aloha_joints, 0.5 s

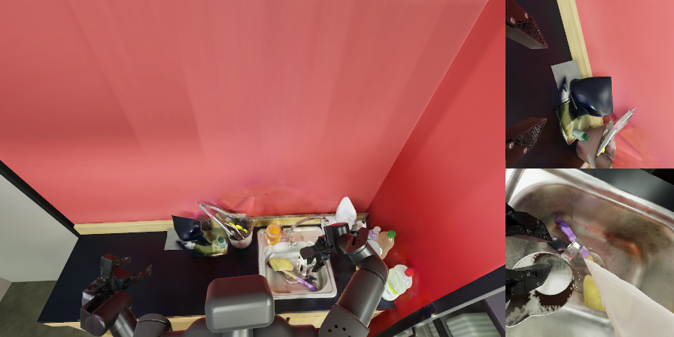R joints -87 -43 143 -64 -27 -18 41, 402 -340 -5, -13 18 -98, 93 35 -6, 36. L joints 5 7 48 -130 -32 47 -91, 364 455 245, 75 -27 -60, -34 -94 -1, 103. Camera -65 -53 1286, 68 0 -73, -3 -100 -3
[0.082, 0.128, 0.840, -2.268, -0.555, 0.824, -1.582, 1.00, -1.524, -0.759, 2.497, -1.115, -0.472, -0.309, 0.716, 0.35]

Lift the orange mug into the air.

[0.082, 0.128, 0.840, -2.268, -0.555, 0.824, -1.582, 1.00, -1.950, -0.975, 2.556, -1.511, -0.482, -0.148, 0.910, 0.39]
